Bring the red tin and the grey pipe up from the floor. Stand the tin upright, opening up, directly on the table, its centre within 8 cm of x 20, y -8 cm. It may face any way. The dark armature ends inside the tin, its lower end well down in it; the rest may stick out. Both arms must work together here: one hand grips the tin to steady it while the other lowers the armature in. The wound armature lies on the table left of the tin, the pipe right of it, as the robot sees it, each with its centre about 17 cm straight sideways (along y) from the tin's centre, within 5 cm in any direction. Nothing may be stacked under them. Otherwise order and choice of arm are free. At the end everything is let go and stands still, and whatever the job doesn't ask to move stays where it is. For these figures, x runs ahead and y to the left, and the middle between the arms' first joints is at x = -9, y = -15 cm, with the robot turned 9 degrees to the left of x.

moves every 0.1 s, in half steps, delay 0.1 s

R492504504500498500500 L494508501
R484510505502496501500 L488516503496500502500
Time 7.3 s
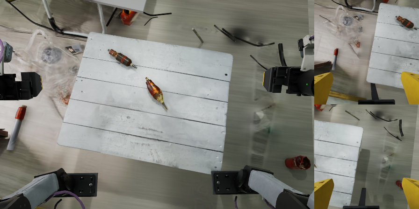C575 R588647306499587549600501500093 L411648303499588547600501501093

R466520512503492502500 L477532507493500502500
R454524518506490502500 L466540512491500506500
R435526526512486501500 L451562518487502507500
R423526529518484503500 L439576524486504509500
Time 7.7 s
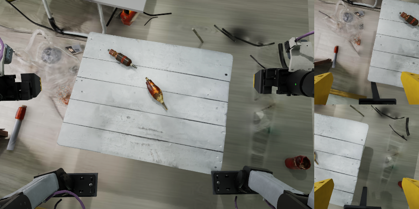C575 R582653307494589545600503507093 L408652304498590543600501502093

R399538536523480503500 L418600525481504511500
R385548545525478504500 L403616529482506514500
R368556548529478505500 L393630529482508514500
R364558552532480507500 L387634529483512515500
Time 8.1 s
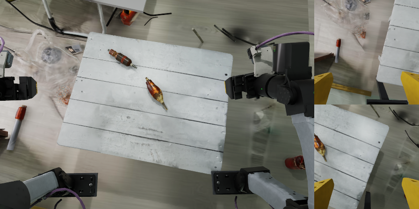C575 R567662309486588546597504522093 L398667305496594533600503503093

R360556549537482508500 L383636529486512515493
R355550548540484510500 L381636527489514514493
R352552545540486513495 L382638523491514516493
R349558543536488515495 L383640519491514516500
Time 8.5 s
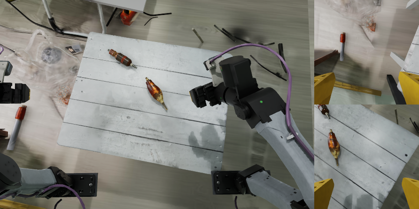C575 R540679311474583550591503542092 L378693308494598520600506501086

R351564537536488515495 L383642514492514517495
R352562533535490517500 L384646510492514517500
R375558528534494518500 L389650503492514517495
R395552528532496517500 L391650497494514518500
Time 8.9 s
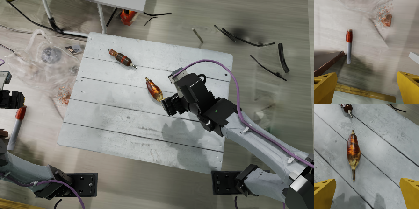C575 R516696311466578552584500554086 L361717309490598514599511497081

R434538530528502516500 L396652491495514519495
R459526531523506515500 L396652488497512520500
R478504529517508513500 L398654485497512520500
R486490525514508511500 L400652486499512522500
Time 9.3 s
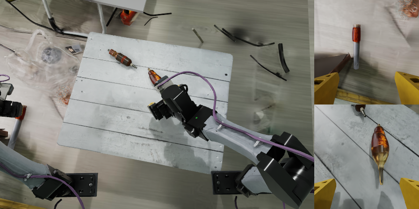C575 R507706311461573557582499557086 L347743306485598511598516493076

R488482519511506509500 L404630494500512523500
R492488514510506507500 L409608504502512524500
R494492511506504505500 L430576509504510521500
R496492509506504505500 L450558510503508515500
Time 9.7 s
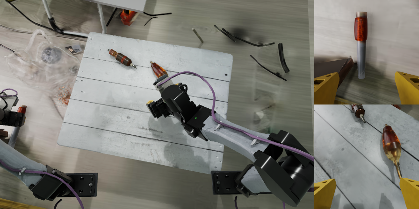C575 R506705313460570560583500556086 L336766303479597509597522489076

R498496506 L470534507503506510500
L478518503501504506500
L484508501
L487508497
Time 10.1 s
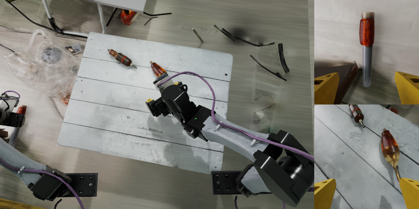C575 R505704314459567562584500555086 L333771304475596511596526487076

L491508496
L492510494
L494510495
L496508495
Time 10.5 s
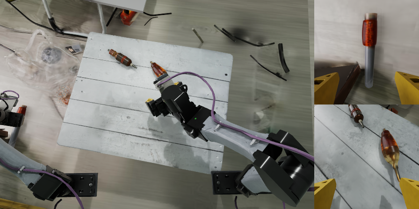C575 R505704314460567562584500555086 L331771304474596512595527487076

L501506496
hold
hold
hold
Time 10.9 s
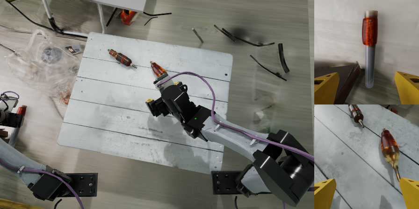C575 R505704314460567562584500555086 L331772304474596511595527486076

R502504507 L500510500497500500493
R503506515 L498520499497500500493
R507510530498498499495 L496540499494500501491
R507510543500496500495 L493554500493498500494
R511508568502492501494 L486576502492498501492
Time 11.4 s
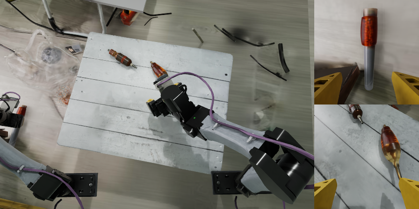C575 R506708315461569561584499554083 L331776304474596510595527486066

R504504586505486504500 L483592502490498503495
R494508604508478506495 L486596499490498503494
R487514609508474509500 L487592497492500501500
R480522588508474509500 L490568500
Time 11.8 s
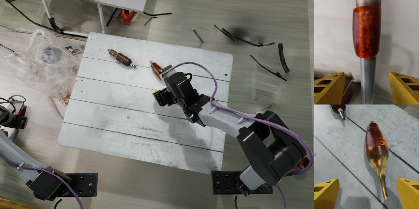C575 R511715327463572559584499555076 L328792303474596505595527485058

R475522566511478509500 L489548501
R469512544511480509500 L492532501499500502493
R468504536511484509500 L492530501499500502493
R478510529506488505490 L500528493497498500461
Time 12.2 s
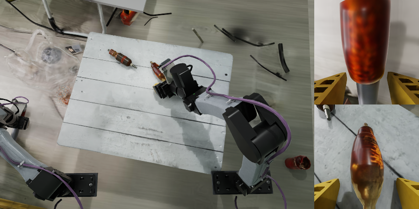C575 R509721335457570557580499560076 L325799305472596505595528485052

R486520522503492502490 L510526487497498498464
R493518515500494500460 L516522482495498496481
R498516509497494498461 L518520483495498496481
R504514501495494496478 L518518483496498495481
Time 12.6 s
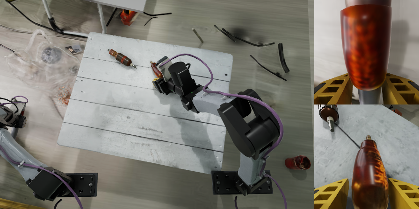C575 R506721339453565560579500562045 L324799306471596505594529485034

R504512501494494495488 L518518483
R504512501494494495488 L518512483
R506510499494496495488 L516506482
R497482510501496498490 L518496483
R491454521508494503490 L518484483496498495490
R483420525512494507490 L521470483496498495490
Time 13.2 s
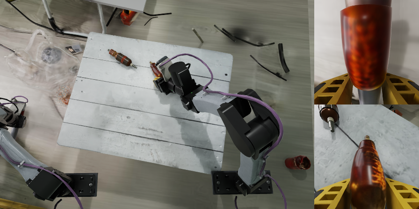C575 R506721339453565560578500562040 L324799306471596505594530485034

R476386532517494511490 L521452486496498495490
R455368523519494512490 L525432494496498495490
R434352517519494515490 L524412505498496496490
R393338511522496517490 L527388523501494498490
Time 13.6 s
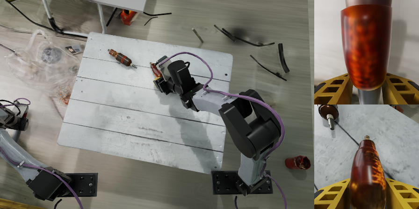C575 R506721338455569557578500562040 L329798302474597503595526484034

R358326505524496521490 L533372536503490500490
R334326496525500524490 L552362547506488499490
R327336489521502526490 L571364552505488496490
R333366481517506523490 L584370544504486495490
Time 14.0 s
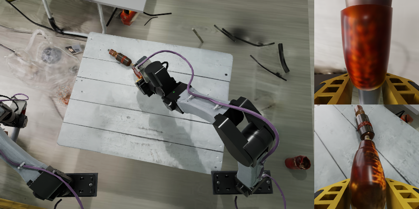C575 R485710332451567556575499567040 L334784304475597502596525487034

R339402473513510520490 L590376536503482492490
R350444463506512515490 L594378529502480491490
R354466457505512514490 L596380526502480491490
R362470460506512515490 L597378524503478490490
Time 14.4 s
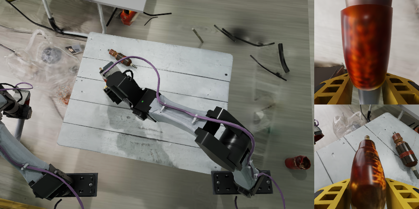C575 R459704322448564556573500568040 L347769311478598503597522491034

R367462469509514517490 L601378519503478490490
R391458487510514520490 L602378515503478490490
R412456500511514521490 L602378508503478487490
R445458516513514520490 L603376501505476486490
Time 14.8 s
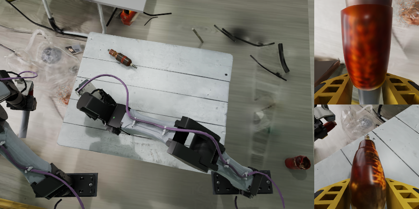C575 R440713311449566554573501568040 L360753316480598503598520498032

R462460526513514520490 L603376493507476485486
R479468531511512516490 L602374482509474484486
R480474530509510514490 L598372477509474484486
R485480526507506510490 L592372465512474484490
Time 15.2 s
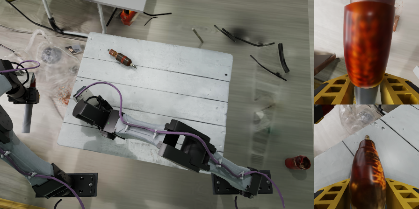C575 R438721309452568555575499566040 L371736318482598507598517507030

R493496520504504505490 L587370458515474484490
R497500518503504502536 L586376450517474485490
R499506514501504498536 L587382448517474485490
R499506514501504498523 L592402452515476484490
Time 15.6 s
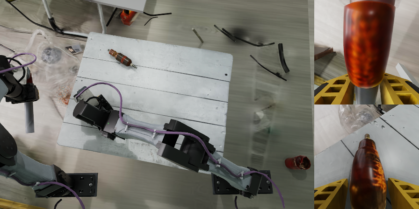C575 R438721309452568555575499566063 L380717314484598514597513520030

R501506516 L594420456515478484490
R501496516 L590446461513480483490
R502488514 L584460463515480484490
R502472514 L569474469514484485490
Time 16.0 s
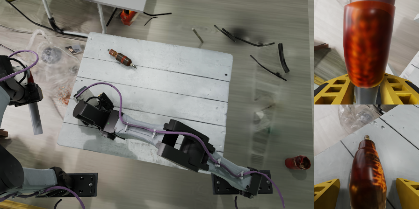C575 R438721309452568556575499566075 L391705311486597521596508529029

R503456515 L555478474514486488490
R513432515 L539482482510490490490
R525412517498502499500 L529484489509494492490
R554394521496500499500 L525486494508496493490
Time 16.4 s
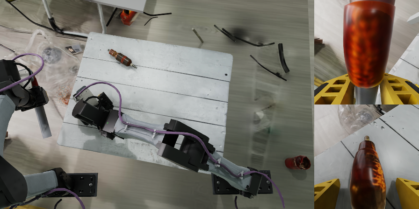C575 R438721309453569555575499566075 L396704308487596524594504534029

R579372528496498502500 L523488493508498493490
R600380531493496502500 L522486494506498495490
R603400531494492501500 L522486494506498495490
R585436520494490498500 L518486496506500495490
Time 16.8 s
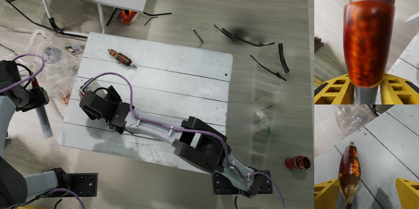C575 R449708312453570554576501565075 L397704307488596525594503535029

R567460508494488495500 L514492495
R537470498494488498500 L506500495
R519470495496490499500 L504504495
R511464496497492500500 L502504497
